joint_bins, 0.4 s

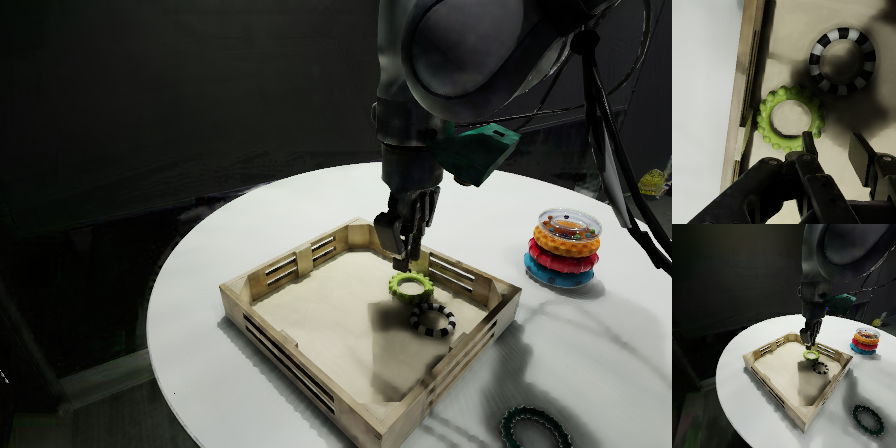R joints 30 29 -8 -100 4 128 -1, 609 259 80, -1 0 -100, -39 92 0, 31. Camera 281 549 376, 77 -42 -49, -50 -86 -4

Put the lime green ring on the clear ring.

128 128 128 128 128 128 128 90
